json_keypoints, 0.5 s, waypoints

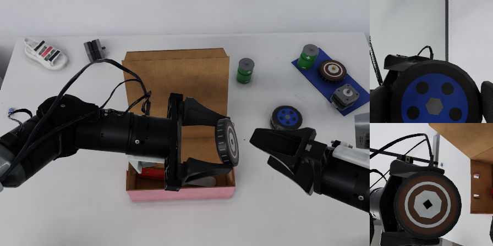R 194 -105 294, 53 79 -33, 5 -41 -91, 87. L 216 -39 272, 0 -97 -26, 100 0 0, 70. Camera 5 1 706, 49 2 -87, 1 -100 -2
{"right": {"points": [130.5, -199.6, 333.4, 190.8, -83.3, 343.0, 196.6, -127.5, 245.7]}, "left": {"points": [215.7, 76.7, 303.1, 260.4, -39.4, 272.3, 170.6, -39.3, 272.5]}}

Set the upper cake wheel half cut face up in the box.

{"right": {"points": [133.6, -190.6, 330.3, 193.7, -74.1, 340.6, 193.0, -114.5, 241.1]}, "left": {"points": [215.5, 76.5, 303.1, 239.7, -39.5, 272.4, 190.9, -39.4, 272.5]}}
